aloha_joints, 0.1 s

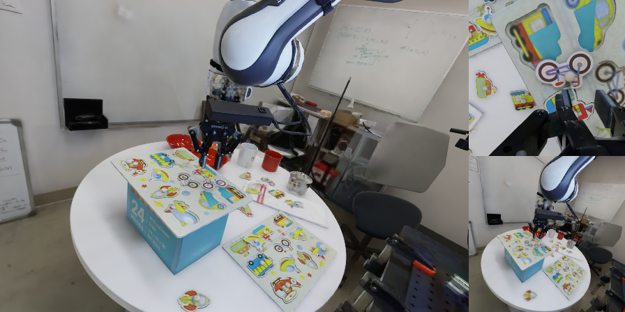R joints 19 32 -6 -111 5 142 35, 602 143 220, -1 0 -100, 41 91 -1, 31. Camera 254 499 485, 56 -72 -42, -69 -68 24
[0.337, 0.554, -0.110, -1.943, 0.080, 2.474, 0.611, 0.36]

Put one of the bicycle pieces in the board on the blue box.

[0.352, 0.528, -0.117, -2.033, 0.085, 2.549, 0.650, 0.35]
